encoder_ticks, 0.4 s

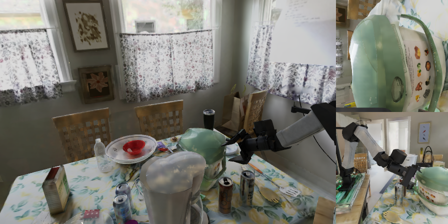R joints -33 114 66 18 -24 69, 486 -191 204, 88 -8 -46, -47 -8 -88, 74. Camera 154 550 705, 63 -69 -35, -75 -66 -6
1669,3349,2799,2253,1770,2836,74

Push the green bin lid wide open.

1695,3411,2801,2369,1779,2944,74
